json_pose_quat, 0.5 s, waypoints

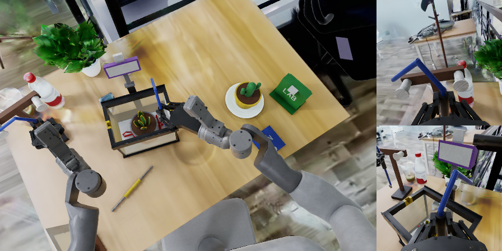R 484 107 268, 62 76 -19, 77 -63 1, 16. L 505 464 274, 82 57 -9, 56 -82 -15, 16. Camera 177 83 1025, 31 -6 -95, -18 -98 0
{"right": {"position": [0.484, 0.107, 0.268], "rotation": [0.268, -0.697, -0.333, -0.575], "gripper": 0.016}, "left": {"position": [0.505, 0.464, 0.274], "rotation": [0.252, -0.718, -0.167, -0.627], "gripper": 0.016}}

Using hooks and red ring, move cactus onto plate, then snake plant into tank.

{"right": {"gripper": 0.000}, "left": {"position": [0.486, 0.503, 0.242], "rotation": [0.312, -0.717, -0.216, -0.584], "gripper": 0.000}}
